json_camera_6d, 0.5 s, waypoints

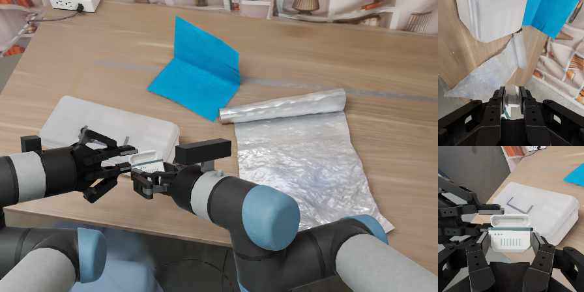R -119 47 718, -67 -17 72, 74 -14 66, 57. L -168 23 723, 75 -14 65, 5 -96 -26, 19. Camera 873, 0 -50 -86
{"right": {"position": [-0.119, 0.047, 0.718], "rotation": [0.012, -0.976, -0.219, 0.740, -0.139, 0.658], "gripper": 0.057}, "left": {"position": [-0.168, 0.023, 0.723], "rotation": [-0.665, -0.224, 0.713, 0.046, -0.964, -0.261], "gripper": 0.019}}

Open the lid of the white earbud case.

{"right": {"position": [-0.119, 0.046, 0.718], "rotation": [0.012, -0.975, -0.220, 0.741, -0.139, 0.657], "gripper": 0.017}, "left": {"position": [-0.162, 0.020, 0.716], "rotation": [-0.523, -0.731, 0.438, 0.415, -0.667, -0.618], "gripper": 0.000}}
